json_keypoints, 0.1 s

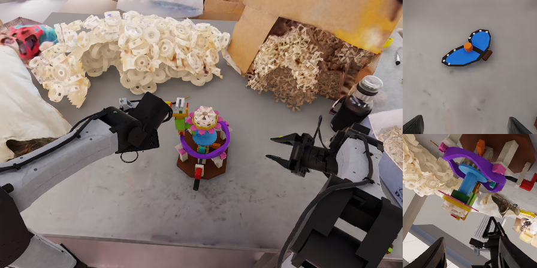R 354 -244 193, 44 80 -41, -85 22 -48, 45. L 357 145 173, 52 33 -79, 38 -92 -13, 68. Camera -48 -95 761, 60 7 -80, 12 -99 0
{"right": {"points": [301.7, -339.3, 242.3, 382.0, -250.7, 208.1, 327.0, -236.5, 177.0]}, "left": {"points": [293.9, 105.5, 266.8, 373.6, 104.6, 166.9, 340.1, 185.3, 178.2]}}

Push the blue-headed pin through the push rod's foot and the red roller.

{"right": {"points": [301.8, -339.2, 242.3, 382.0, -250.6, 208.3, 327.0, -236.5, 177.0]}, "left": {"points": [261.8, 145.6, 256.7, 353.8, 170.3, 171.8, 296.8, 236.0, 173.7]}}
